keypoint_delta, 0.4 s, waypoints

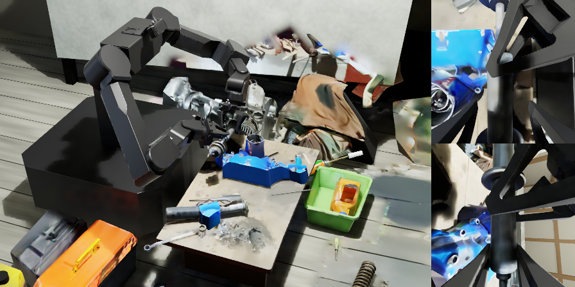R 36 1079 1628, 91 32 27, 36 -93 -12, 30. L 55 1071 1675, -17 90 -39, -93 -1 37, 61. Camera 1215, 0 56 83, 100 0 0

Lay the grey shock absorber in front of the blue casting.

R500500500511473496489528503 L498510491499502501508500499
